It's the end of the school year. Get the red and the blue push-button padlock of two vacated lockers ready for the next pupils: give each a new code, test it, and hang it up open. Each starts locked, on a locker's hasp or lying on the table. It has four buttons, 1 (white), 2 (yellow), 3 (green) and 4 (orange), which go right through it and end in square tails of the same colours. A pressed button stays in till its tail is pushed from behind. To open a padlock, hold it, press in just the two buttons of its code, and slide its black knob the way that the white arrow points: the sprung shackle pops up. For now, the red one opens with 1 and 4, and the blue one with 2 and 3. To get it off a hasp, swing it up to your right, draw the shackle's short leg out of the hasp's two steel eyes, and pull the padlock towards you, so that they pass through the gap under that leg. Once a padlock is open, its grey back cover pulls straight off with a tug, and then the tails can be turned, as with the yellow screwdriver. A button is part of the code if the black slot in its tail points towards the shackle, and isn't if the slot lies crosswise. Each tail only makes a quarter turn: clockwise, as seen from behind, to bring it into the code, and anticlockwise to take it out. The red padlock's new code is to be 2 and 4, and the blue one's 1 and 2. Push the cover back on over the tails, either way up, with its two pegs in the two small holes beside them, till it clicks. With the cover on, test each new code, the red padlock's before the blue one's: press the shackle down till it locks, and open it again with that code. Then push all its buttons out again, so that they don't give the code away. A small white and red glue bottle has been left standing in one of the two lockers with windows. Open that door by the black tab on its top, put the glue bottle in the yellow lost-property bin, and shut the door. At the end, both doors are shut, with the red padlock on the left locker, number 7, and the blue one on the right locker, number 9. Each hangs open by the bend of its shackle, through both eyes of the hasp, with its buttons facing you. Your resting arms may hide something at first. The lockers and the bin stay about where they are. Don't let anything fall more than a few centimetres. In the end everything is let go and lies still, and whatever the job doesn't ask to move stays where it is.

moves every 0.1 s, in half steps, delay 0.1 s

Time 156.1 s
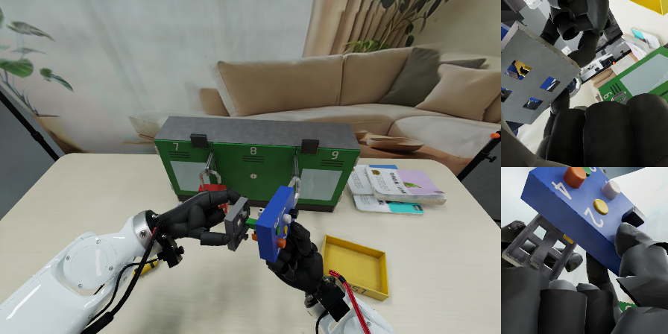C544 R512581298497409540589479460021e592584207 L492584297589487456546518587054e403585215

L492548506521508531490
L492546506521506531490
L492548504521506531490
L492544504521506528490
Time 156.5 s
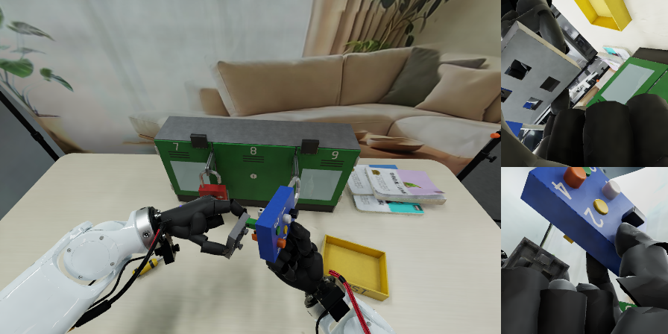C544 R512581298497409540589479460021e592584207 L490596298585518451547514587054e401583219

L493544505521506528490
L493544505523508529490
L493542505523508529490
L495542506521506528490
